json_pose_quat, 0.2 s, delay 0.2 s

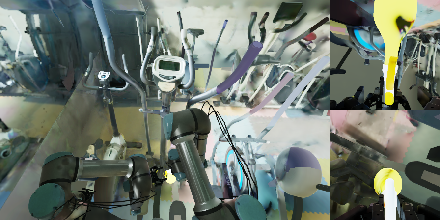R 332 -115 651, 0 0 -100, -93 -37 0, 25. L 311 -61 650, 38 -93 -2, 92 38 -9, 88. Camera -96 -59 1912, 64 2 -77, 4 -100 2
{"right": {"position": [0.332, -0.115, 0.651], "rotation": [0.001, 0.826, -0.563, 0.000], "gripper": 0.025}, "left": {"position": [0.311, -0.061, 0.650], "rotation": [0.562, 0.371, 0.610, -0.417], "gripper": 0.088}}

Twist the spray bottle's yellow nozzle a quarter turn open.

{"right": {"position": [0.332, -0.115, 0.684], "rotation": [0.001, 0.728, -0.686, -0.001], "gripper": 0.000}, "left": {"rotation": [0.562, 0.372, 0.610, -0.416]}}
